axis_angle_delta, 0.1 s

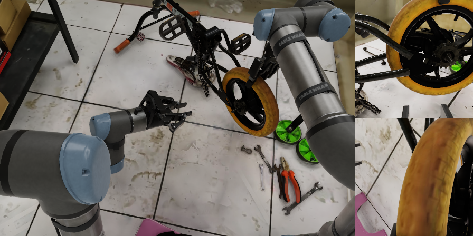R 517 -286 272, -41 42 -81, 37 -73 -57, 46. L 467 -68 194, 39 -85 -35, -91 -42 0, 35. Camera -20 0 1056, 47 -4 -88, -2 -100 3

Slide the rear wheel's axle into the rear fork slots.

right position: 0.3 0.3 -0.3; rotation: 0.94 0.32 -0.11 0.1; gripper: 0.9
left position: 0.0 0.0 0.0; gripper: 3.5
